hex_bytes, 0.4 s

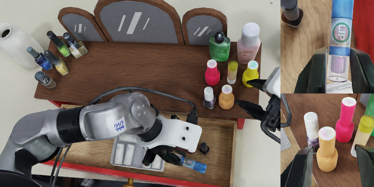R 60 515 187, -72 42 55, 61 1 79, 32. L -66 643 106, 40 85 -34, -33 -21 -92, 17. Camera 709, -21 91 36, 97 23 0

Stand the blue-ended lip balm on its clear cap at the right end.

86F72884183D91197899F83C7CB6828B49E97C5FFF
